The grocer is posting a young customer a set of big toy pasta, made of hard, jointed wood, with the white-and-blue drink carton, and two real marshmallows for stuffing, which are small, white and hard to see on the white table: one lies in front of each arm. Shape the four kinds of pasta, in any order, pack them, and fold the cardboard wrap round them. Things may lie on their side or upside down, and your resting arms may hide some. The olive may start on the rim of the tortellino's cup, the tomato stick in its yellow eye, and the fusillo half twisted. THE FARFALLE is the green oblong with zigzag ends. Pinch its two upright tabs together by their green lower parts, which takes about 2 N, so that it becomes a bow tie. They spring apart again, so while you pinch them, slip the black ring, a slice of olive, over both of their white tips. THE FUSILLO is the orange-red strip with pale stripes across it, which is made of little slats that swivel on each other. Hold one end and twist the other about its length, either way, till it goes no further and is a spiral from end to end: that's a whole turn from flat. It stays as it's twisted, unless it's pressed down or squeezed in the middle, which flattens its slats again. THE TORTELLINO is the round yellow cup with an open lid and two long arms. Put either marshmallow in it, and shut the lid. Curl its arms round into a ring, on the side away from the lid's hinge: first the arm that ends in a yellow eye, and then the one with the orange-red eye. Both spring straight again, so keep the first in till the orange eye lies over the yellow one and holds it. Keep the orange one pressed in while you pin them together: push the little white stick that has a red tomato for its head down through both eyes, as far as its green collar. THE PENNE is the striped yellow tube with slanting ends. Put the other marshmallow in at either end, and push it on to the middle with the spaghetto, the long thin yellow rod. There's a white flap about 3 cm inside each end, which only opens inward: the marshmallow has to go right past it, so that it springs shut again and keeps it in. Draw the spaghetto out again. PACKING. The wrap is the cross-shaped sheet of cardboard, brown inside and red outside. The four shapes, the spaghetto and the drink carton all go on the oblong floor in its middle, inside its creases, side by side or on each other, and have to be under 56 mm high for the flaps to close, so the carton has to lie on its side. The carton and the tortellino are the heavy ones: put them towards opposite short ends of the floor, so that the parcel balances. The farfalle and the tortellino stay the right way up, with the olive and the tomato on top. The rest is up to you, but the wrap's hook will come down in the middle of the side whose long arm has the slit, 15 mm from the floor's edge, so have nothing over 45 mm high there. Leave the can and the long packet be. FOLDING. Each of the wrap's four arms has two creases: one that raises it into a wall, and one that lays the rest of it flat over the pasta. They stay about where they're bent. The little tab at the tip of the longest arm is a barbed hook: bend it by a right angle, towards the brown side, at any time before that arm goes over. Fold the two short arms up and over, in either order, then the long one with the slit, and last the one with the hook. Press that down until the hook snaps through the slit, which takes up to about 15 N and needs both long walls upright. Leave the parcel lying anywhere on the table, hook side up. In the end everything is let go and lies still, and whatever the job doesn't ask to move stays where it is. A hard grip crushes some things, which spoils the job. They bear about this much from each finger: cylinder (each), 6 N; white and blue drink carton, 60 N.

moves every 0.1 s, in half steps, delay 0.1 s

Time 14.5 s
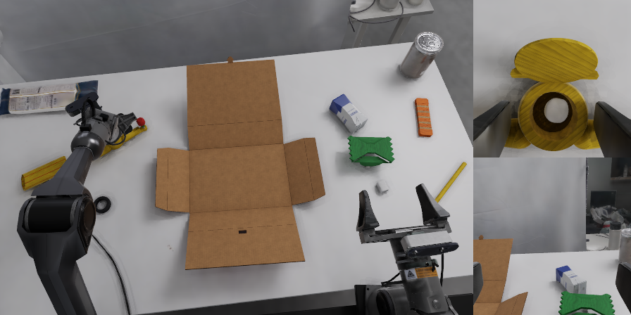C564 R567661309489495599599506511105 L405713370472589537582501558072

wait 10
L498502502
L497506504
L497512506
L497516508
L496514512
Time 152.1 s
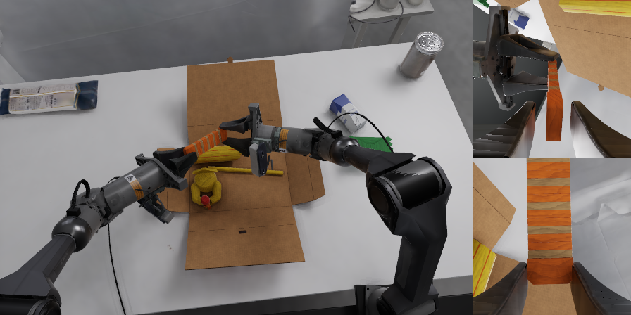C564 R485685353406522526495415552033 L470679337568533565427539556010

L500500500500500500491
L500500500500500500491
L500500500500500498491
hold
hold
hold
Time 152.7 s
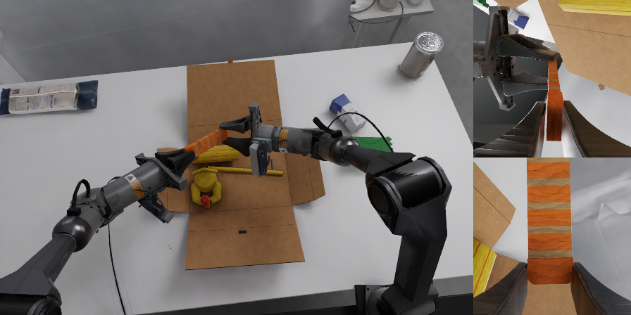C564 R485685353406522526495415552033 L470679337568533565427538556010

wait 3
L500500498472486472491
L500500498443474446491
L500500500421464425491
L500500500412460417491
L500500500412460417491
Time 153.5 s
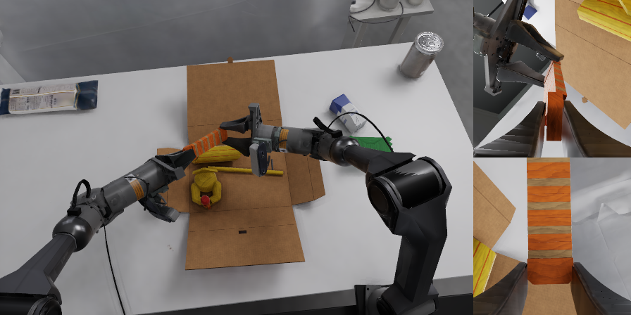C564 R485685353406522526494415552033 L471678337568533565444581518010

L500500500410458417491
L498502502410458417491
L496502501410458417491
L496504501412458417491
L498504502410458417491
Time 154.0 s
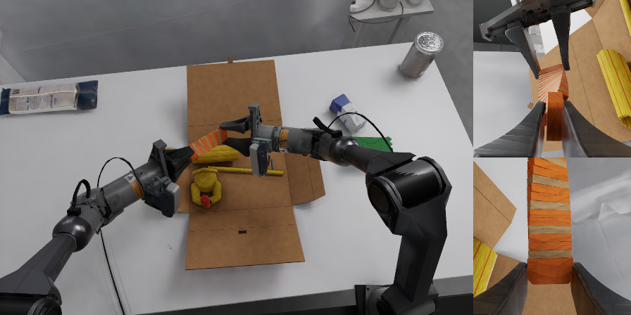C564 R485686353406522526495415553033 L471677337569533565502589454010

L498506500410458417491
L496506501408458417491
L496508501408458419491
L496508499408458419491
L496508499410460419491
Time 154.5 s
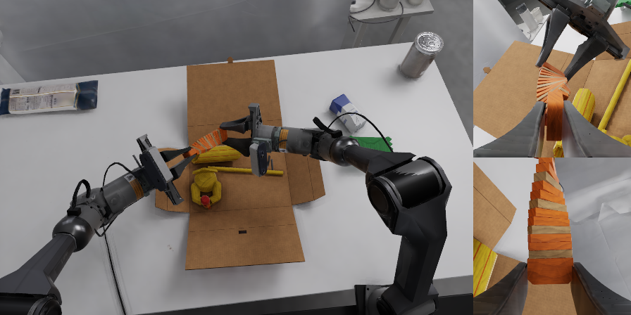C564 R485686353406522526495416553033 L470676339569532565559528424010

L496508497410460419491
L498510498410460419491
L498510498410460419491
L499510496439474447491
L501510494465488473491
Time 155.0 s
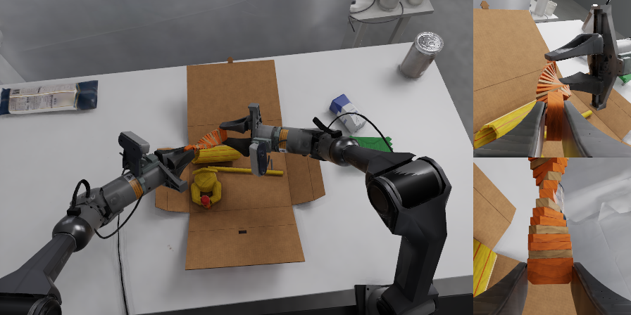C564 R485686353406522527495415553033 L469676340568532566572458445010

L501510494489498494540
L501508494496500501540
L501510494497502504540
R504500503 L501508494497502504524
R504502503 L501508494497502504510
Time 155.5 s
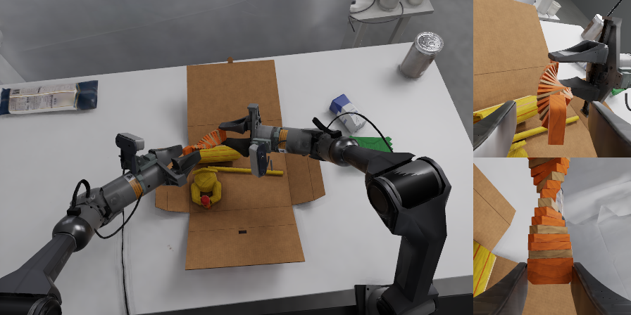C564 R485685353406522526494415552033 L469676339569532565572453448061

R504502503 L501506496
L500504498
hold
hold
hold
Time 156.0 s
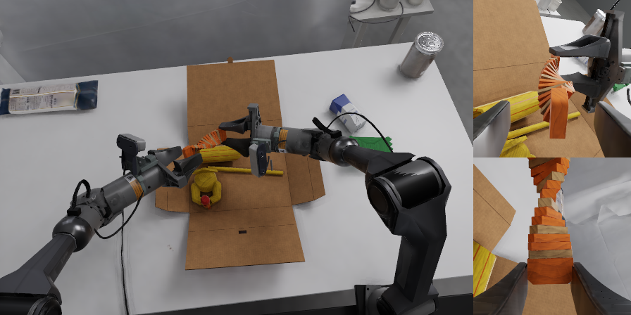C564 R485685353406522526495415552033 L469677339568534565572453448063

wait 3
L500498500530514528500
L500498500563528559500
L500498500586540582500
L500498500595544590500
L500498502595544590500
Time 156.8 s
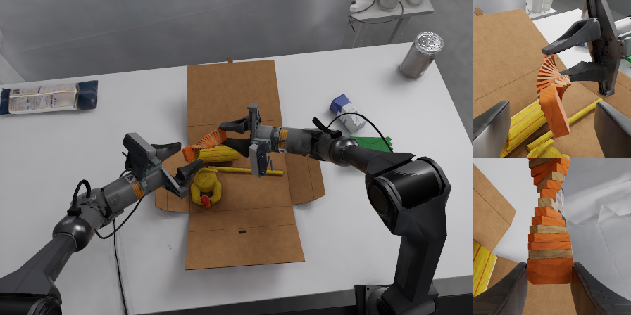C564 R485685353406522526494415552033 L470677338568535565564514425063

L500498502597544590500
L500496502597544590500
L500496502597544590500
L500496502595544590500
L500496502595544590500
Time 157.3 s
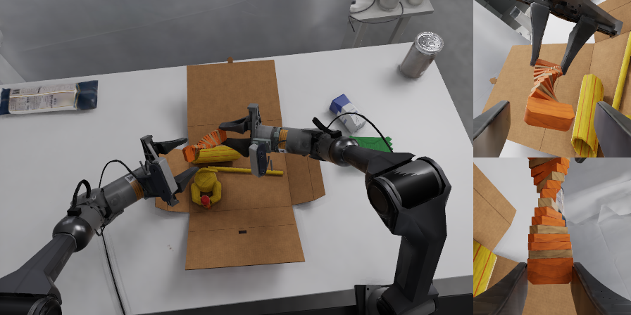C564 R485685353406522526494415552033 L470678337567535565506585448063

L500494502595544590500
L500494502597544590500
L500494502597546590500
L500494502597546590500
L500492502597546590500
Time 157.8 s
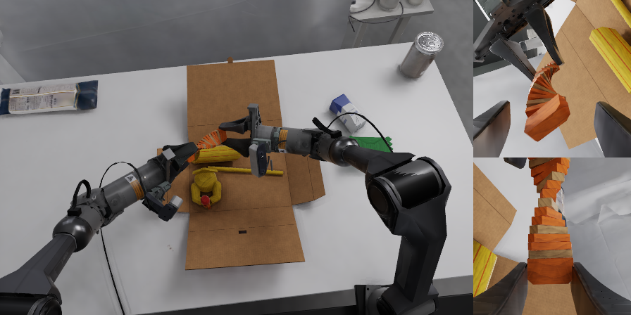C564 R485685353406522526494415553033 L470679337567535565442580517063

L502492502597546588500
L502492502567530560500
L502490502536516529500
L502492502513506508500
L502492502
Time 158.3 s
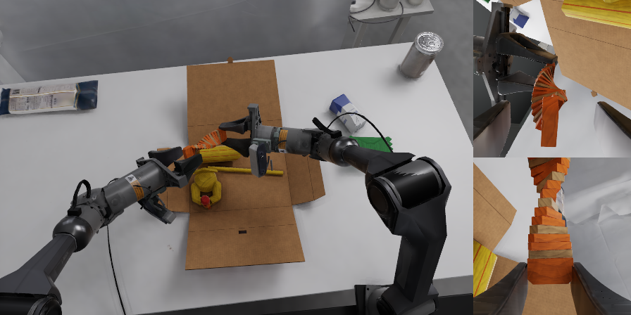C564 R485685353406522526494415552033 L470680337567534565427546550063

L502492502
L502490502
L502492502
L502492502
L500492502
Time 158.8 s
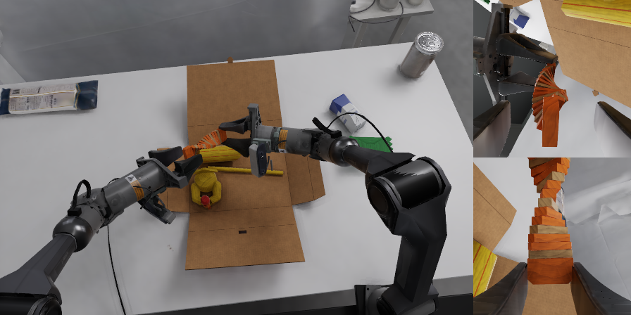C564 R485685353406522526494415552033 L470680337568534565428546551063

L500494502
L500496502
L500496502
L500496502
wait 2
L500500500500500500460
L500500500500500500460
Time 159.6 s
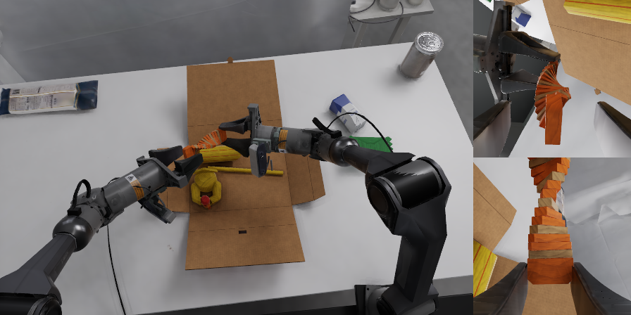C564 R485685353406522526494415552033 L470679337568533565428546552039

L500500500500500500460
L500500500500500500471
L500500500500500500485
L498500500500500500491
L500500500500500500491
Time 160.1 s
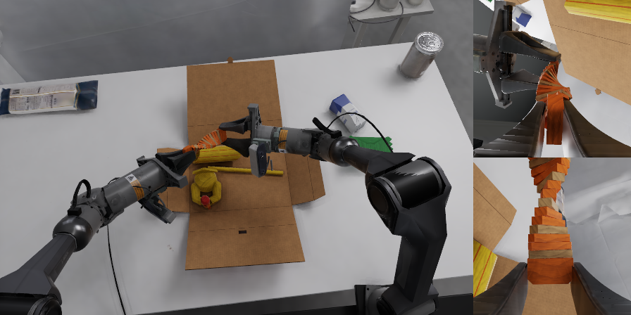C564 R485685353406522526494415552033 L470679337568533565428546552010

L500500500500500500491
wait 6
L500500500468484469491
L500500500437470441491
L500500500412460417491
L498502502404454408491
L498502502402454408491
L498504500402454408491
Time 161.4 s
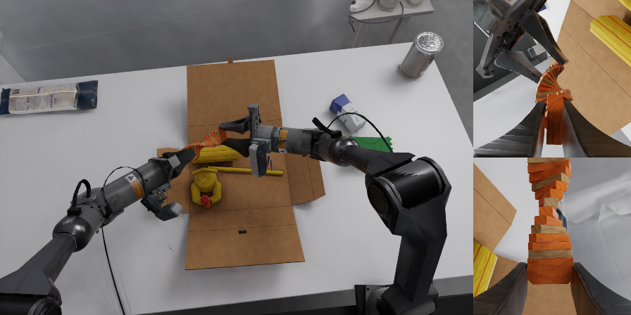C564 R485685353406522526494415553033 L471677337569533565464593491010

L498504502402454408491
L498506502400454408491
L496506499400454406491
L496508499400454408491
L496508499400454408491
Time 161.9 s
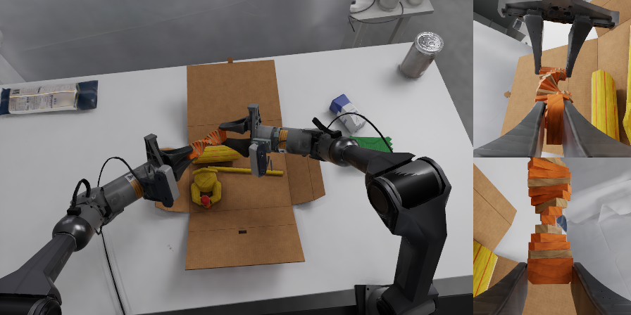C564 R485685352406522526495415553033 L471676338569533565533565432010

L498510500398454407491
L498510498398454407491
L498510498398454407491
L498512498419464426491
L499512496439472445491
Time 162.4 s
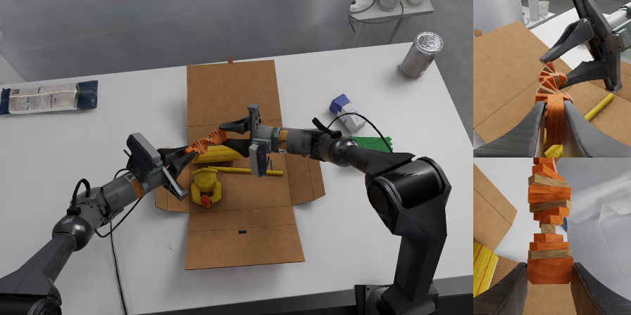C564 R485686352406522526495416553033 L469676339568533565572484432010

L499512496453480459491
L499512496456482464491
L499510496456482464491
L501510494458482464491
L501510494460484464491
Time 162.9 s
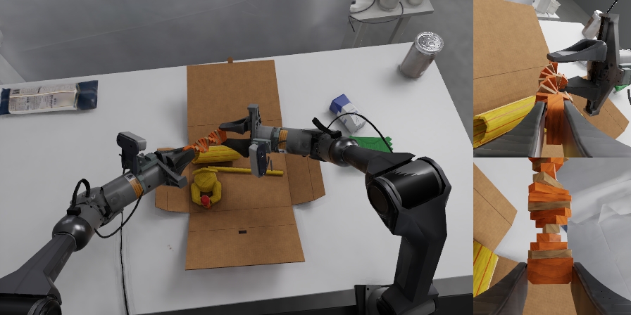C564 R485686352406523526494416553033 L469676340568533565572452449010

L500500500500500500491
L500500500500500500491
R500496502
R500496502
hold
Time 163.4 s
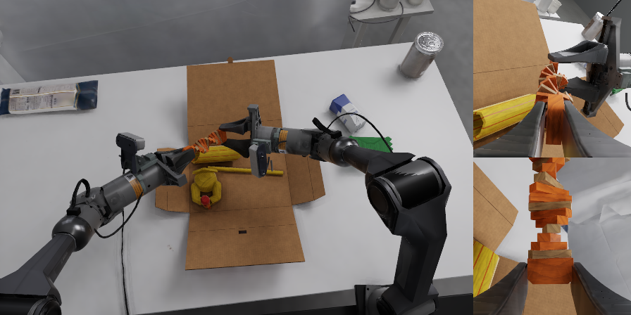C564 R485686352406523525494415553033 L469676339568533565572452449014

L500500500497498495537
L500500500496498497537
L500502500498500498527
L500502500500500502507
hold
hold
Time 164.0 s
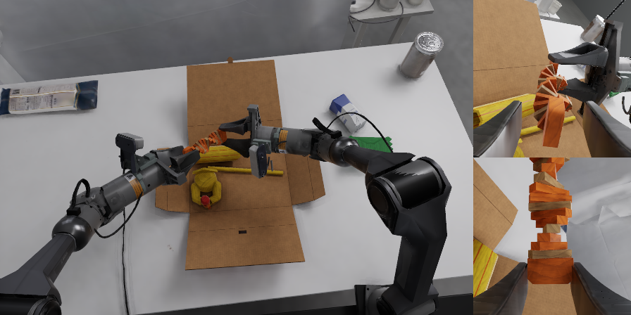C564 R485686352406522526494415552033 L469676340568533565571449451045

hold
hold
hold
L491498491
L480494483
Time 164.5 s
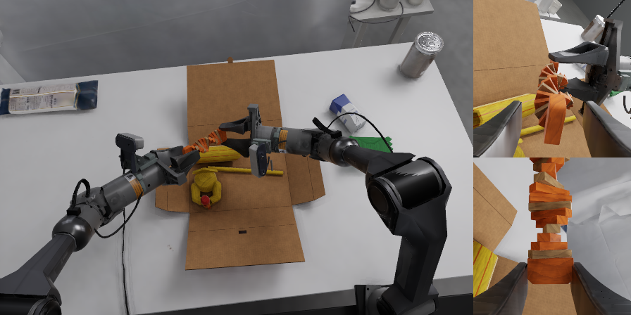C564 R485685352406522526494415553033 L469676339568533565571450451045

L462490467502498502500
L448494455500494500500
R500502498494504497490 L440504453502484502500
R501504494490508497490 L437514459505476507500
R500508488478516495490 L432526468506468513517
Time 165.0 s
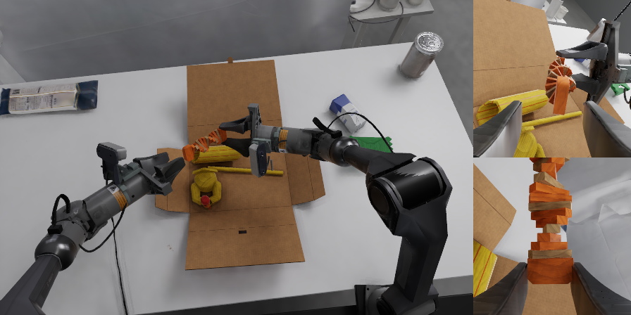C564 R485684353407523528495416554033 L459674332563533571576455454045

R501516480469522494490 L422534477508462515517
R500522472463526493490 L416540480505458519508
R502522472461528493490 L414544480501458520500
R504524472461530493490 L414548478497458524500
R504524472461530493490 L414554476493460523500
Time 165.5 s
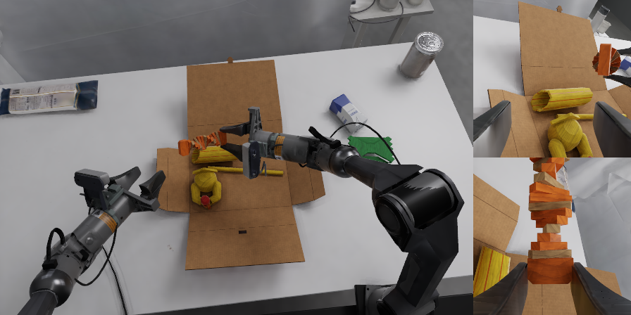C564 R485685349414535539505431573033 L442681327534537586592470476061

R505522478473522494490 L436542481494472517500
R505522478473522494490 L440544482490474515500
R503522476472522496490 L436550479486472516500
R505520480474520496490 L444546480486476514500
R505522476474522496490 L440552478482476514500
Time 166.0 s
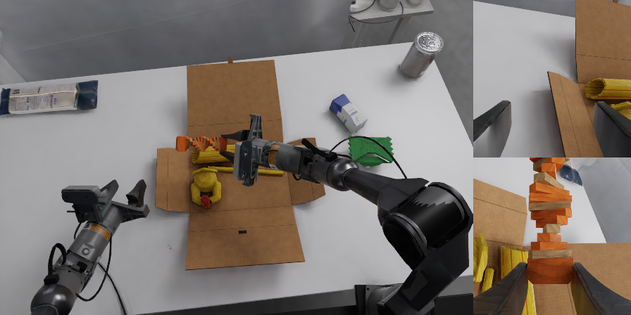C564 R485687346421543544516444581033 L431688325515545588598481493061

R505522475472524496490 L436556477478476515500
R505522476476520495490 L446550479480478511500
R505522476474522496490 L445560476474478511500
R505524475472524496490 L439568475470476510500
R507524479476520497490 L449560477475480509500
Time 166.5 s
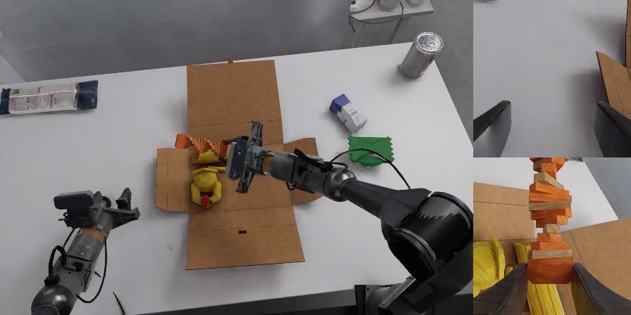C564 R485688343429551549529458586033 L420697321498556583599491509061

R505524476474522496490 L447560477473480506500
R506526473472526496490 L443564476469480506500
R507522479478520497490 L456552480473484502500
R505520476478522497490 L466538485480488501500
R505522475474526496490 L471530488484488502500
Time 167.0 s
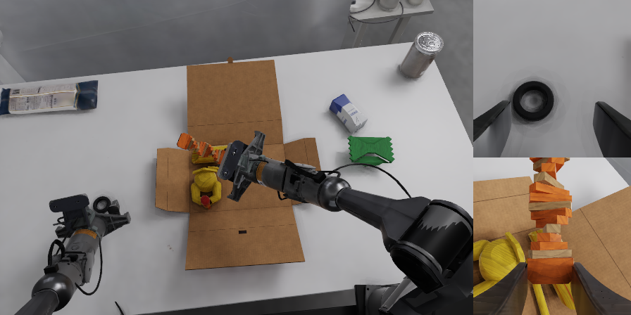C564 R486691339437559551543471586033 L411707317487569571598498520061

R508524473470534496490 L479524493488490500500
R504522472470536498490 L487516494492494499500
R504520474472538498490 L492510497
R504520474474538498490 L494506497
R505520476476538497490 L496506497
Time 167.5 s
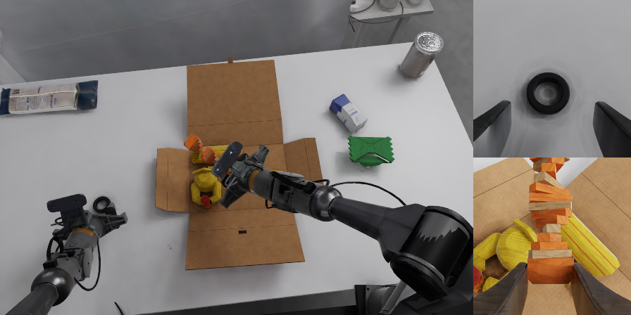C564 R486695333452571552567491574033 L408709316484572568597499523061

R505522476476538495490 L496506497
R505526476477538493490 L498506500
R507532475475540493490
R508536473475540493490
R510538473475542491490
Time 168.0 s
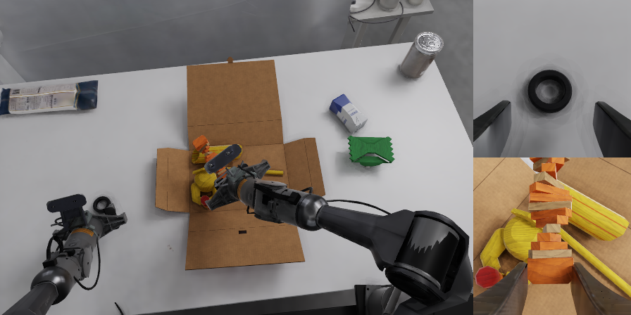C564 R486697329466579551584500555033 L408710316484573567597499524061

R510536473477542491490
R509536475477542491490
R509536475479540489490
R509534477481538489490
R511528481485528490490
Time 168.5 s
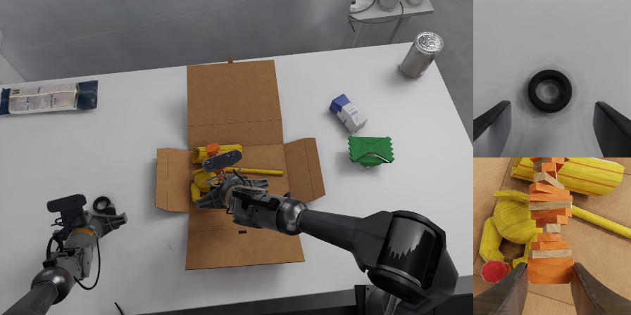C564 R487701324484587546597505525033 L408710316484573567597499524061

R510526483489524490490
R510526485489522488490
R510526485489524488490
R510522487491516489490
R510522487493514489490
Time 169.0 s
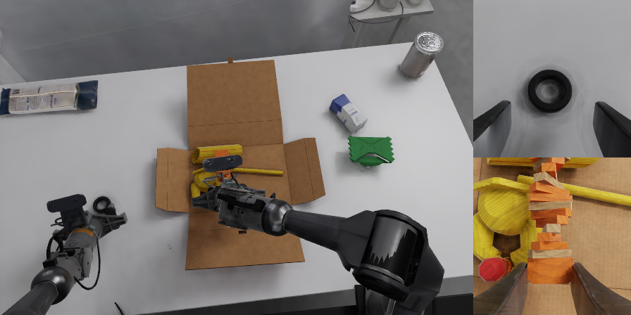C564 R487703322492590542599504509033 L408710316484573567597499524061

R510520487493514489490
R509518491495510491490
R509516495497504492490
R508514497499498492490
R508514497499498492490
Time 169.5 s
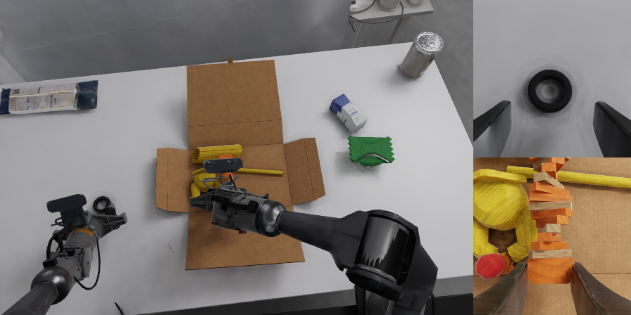C564 R487704321495592540600504502033 L408710316484573567597499524061

R508514497499498492490
R508514499499498492490
R506510499499498492490
R504506501
hold
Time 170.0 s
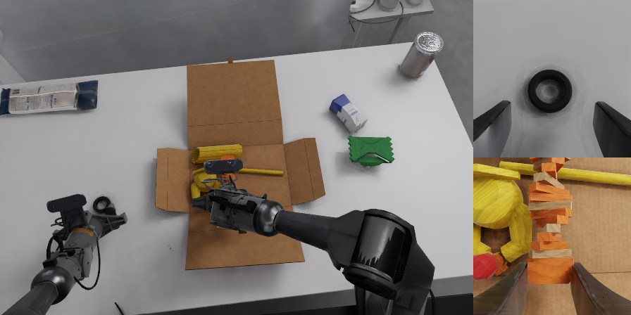C564 R488706320499592539600501502033 L408710316484573567597499524061

hold
hold
hold
R500512502 L497508510
R502524502 L495518520
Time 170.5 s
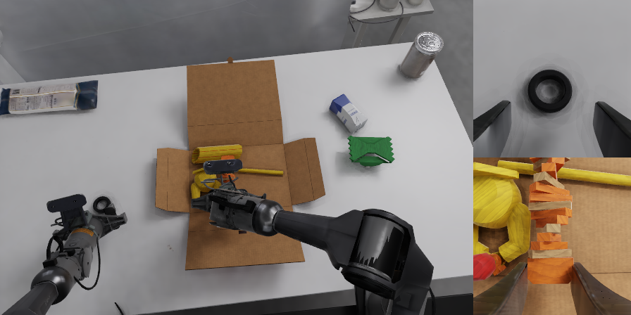C564 R488706320499592539600500502033 L408711316485573566597499524061

R502532500 L493524525
R502534500 L493524525
R502530500 L493522523
R502524500 L493518519
R500520498 L496514516
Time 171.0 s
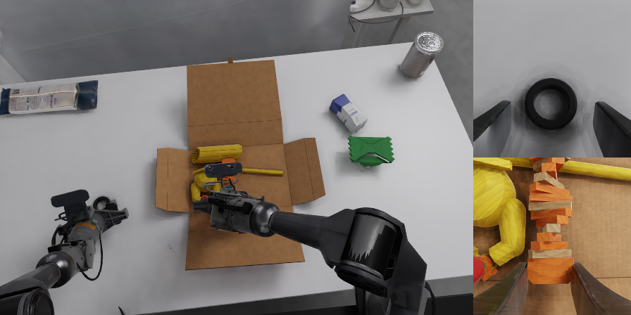C564 R488712321500592539600499503033 L406716321485573566597499524061

R500518498 L496510512
R502518498 L496510512
R502518498 L496510512
R502516498 L496512512
R502512498 L499508508
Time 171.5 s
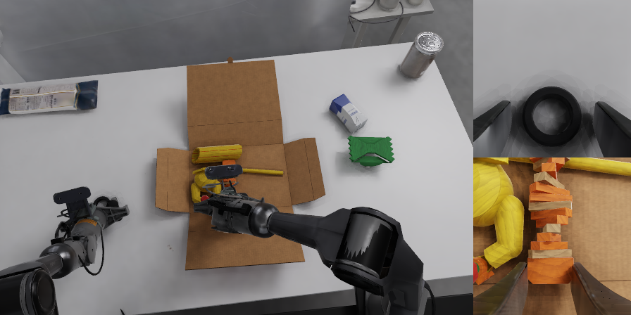C564 R488714321500592539600499503033 L406719324485573566597498524061

R502508498 L499502504
R502508498
R502506498
R502506500
hold
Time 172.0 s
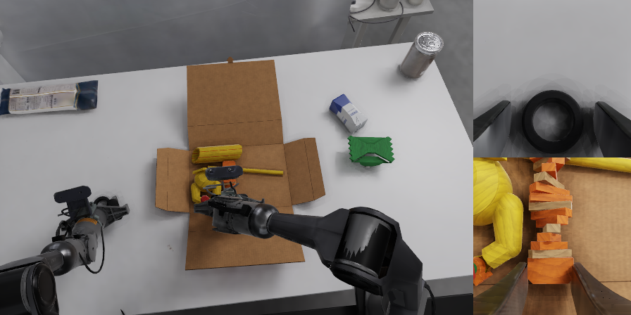C564 R488715320500592539600499503033 L405719324484573567597499524061

R500502500500500500514
R500502498500500500513
R500500500500500500511
hold
hold
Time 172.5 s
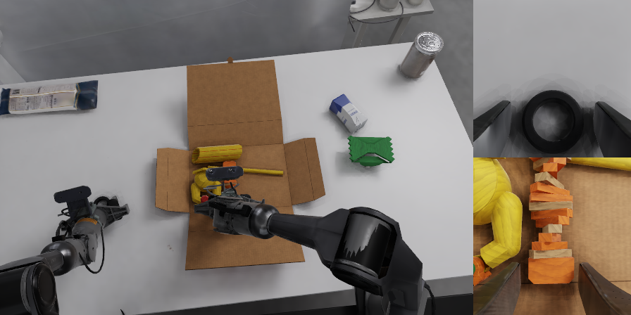C564 R489715320499592539600499503045 L405719324484573567597499524061

hold
L500500498502498500460
L500500498502500500460
L500500498500500500460
L503504496498500500460
L503504496498500500460
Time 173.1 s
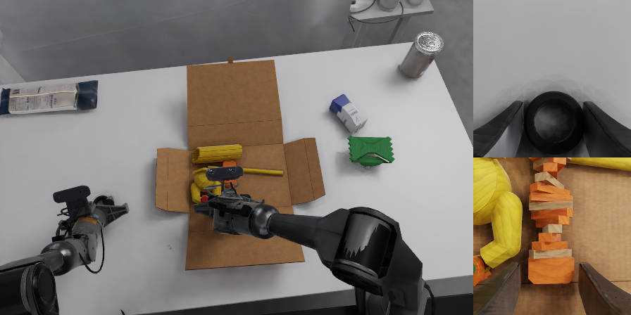C564 R489715320499592539600499503045 L405718325484572567597499525043

L501504496498500500460
L501504496
L501504496
L501504496
L501502496
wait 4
R498484498
R498468498
R501436494
R503406492
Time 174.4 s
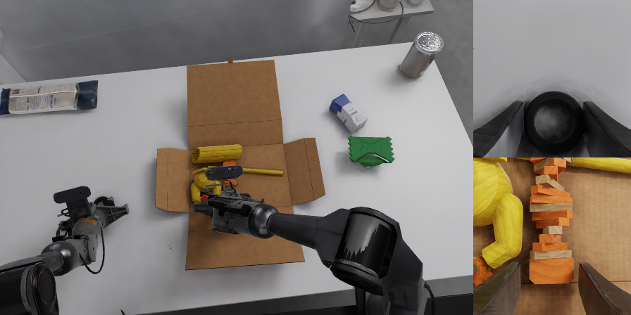C564 R489710320500592539600499503045 L405719324484573567597499525043

R520394499500490498500
R538396505499482496500
R566408517499468490500
R587418530500462488500
R592432533500460486540
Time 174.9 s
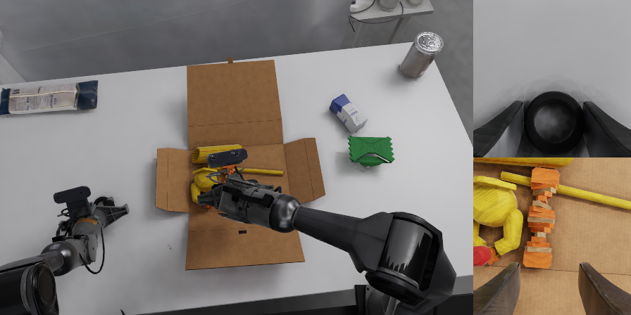C564 R498691324496592540598495521053 L405719324484573567597499525043

R589448528500462486540
R578458523500466488536
R576462520500468488517
R578464523500468486506
R574466520500470488500
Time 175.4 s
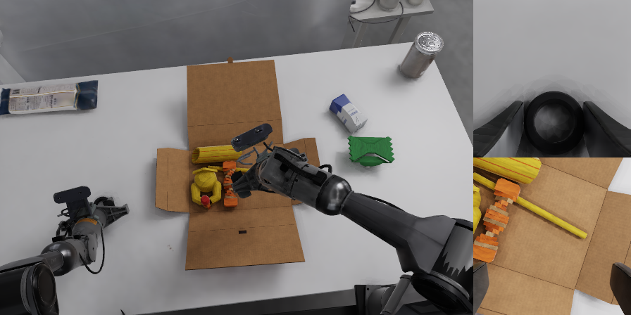C564 R513682330496592539589486543096 L405719324484573567597499525043

R578472523500468486500
R580476523500468486500
R574480520500470486500
R576486520498470486500
R578492521496468483500
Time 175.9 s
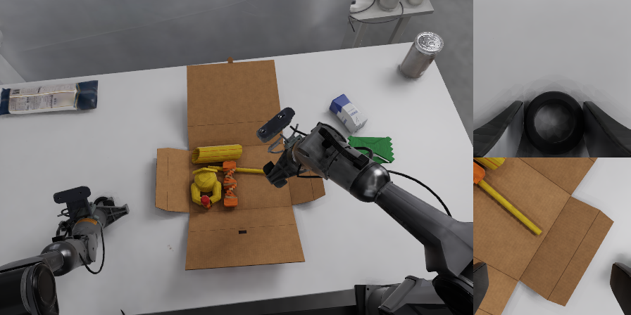C564 R528678336497592539576477561096 L405719324484573567597499525043

R572494518494472485500
R572502518492470485500
R576506520490470485500
R564506521492472487500
R564512523490472486500
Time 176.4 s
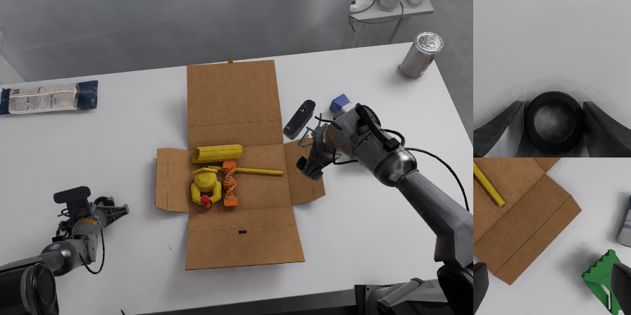C564 R543678340501594534560473575096 L405719324484573567597499525043

R565520525488470486500
R560520522487472488500
R560526522485472490500
R564532523483470492500
R558530522485474494500
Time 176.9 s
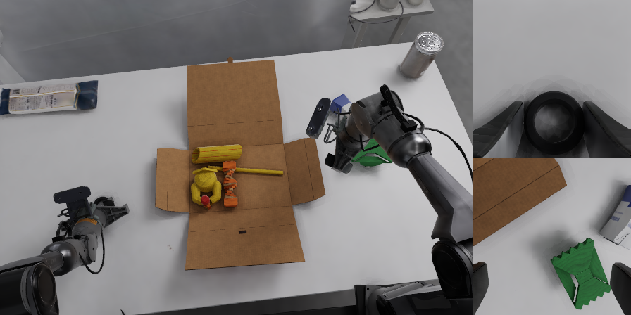C564 R556683345504597525542475587096 L405719324484573567597499525043

R558534522484472496500
R560536522482470498500
R556534520484472498500
R550534517486474500500
R542530516488476502500
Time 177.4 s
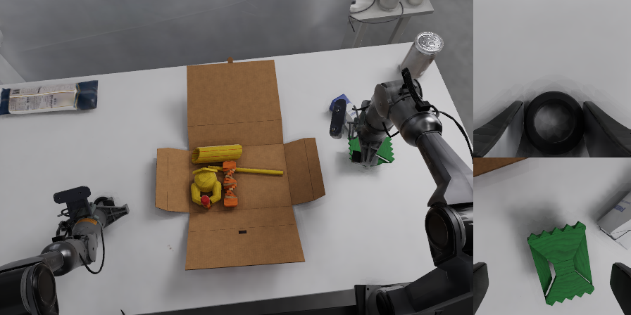C564 R570692350503599515521485597096 L405719324484573567597499525043

R536526515490478503500
R529522512492482503500
R523518507494486503500
R516510504495492503500
R512508504495494503500
